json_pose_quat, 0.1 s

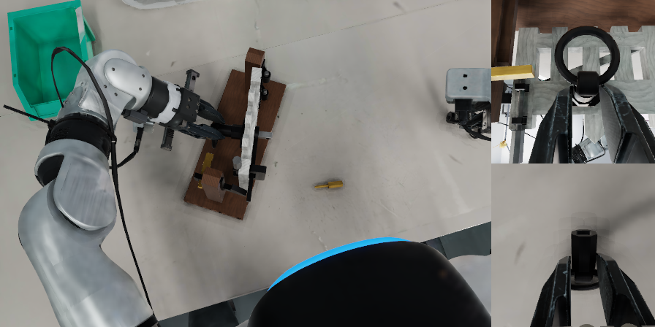R 235 -375 31, 7 17 -98, 88 -47 -2, 18. L 312 18 105, -28 -64 -72, 90 -43 2, 18. Camera 91 48 675, 27 -8 -96, -30 -95 0
{"right": {"position": [0.235, -0.375, 0.031], "rotation": [0.055, -0.853, -0.514, -0.073], "gripper": 0.018}, "left": {"position": [0.312, 0.018, 0.105], "rotation": [0.210, 0.784, 0.493, -0.313], "gripper": 0.018}}

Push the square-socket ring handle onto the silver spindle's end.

{"right": {"position": [0.236, -0.379, 0.036], "rotation": [0.046, -0.854, -0.513, -0.072], "gripper": 0.000}, "left": {"gripper": 0.000}}
